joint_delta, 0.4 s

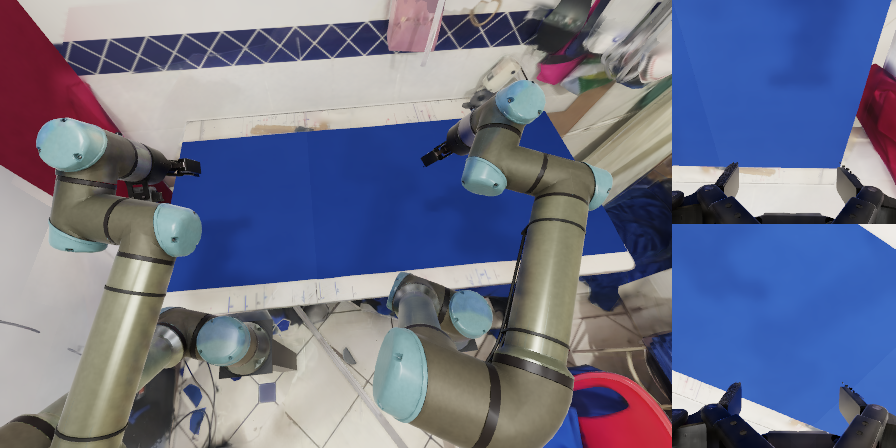R joints 62 -123 115 -102 -73 -51, 400 -291 379, 42 12 -90, -44 90 -9, 87. L joints 73 -128 112 -104 -83 -14, 367 380 435, 50 -1 -87, 1 100 -1, 87. Camera -123 30 1021, 47 -3 -88, -10 -99 -2

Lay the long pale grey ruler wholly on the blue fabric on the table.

R739579567423452354500
